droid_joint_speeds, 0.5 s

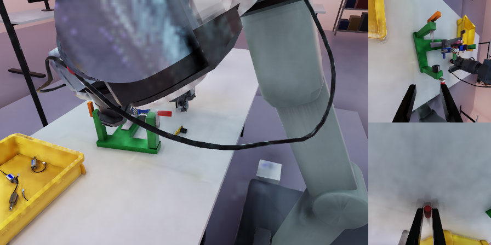R joints -80 -48 98 -100 130 -67 59, 299 -186 19, 12 -20 -97, 86 52 -1, 13. L joints -4 89 -10 -128 93 36 56, 285 215 208, 25 -56 -79, 1 -81 58, 43. Camera -87 676 538, 33 -77 -54, -92 -39 -1

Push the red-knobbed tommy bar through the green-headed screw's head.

[-0.08, -0.10, -0.03, -0.18, -0.06, -0.09, 0.02, 1.00, 0.00, 0.00, 0.00, 0.00, 0.00, 0.00, 0.00, 0.04]
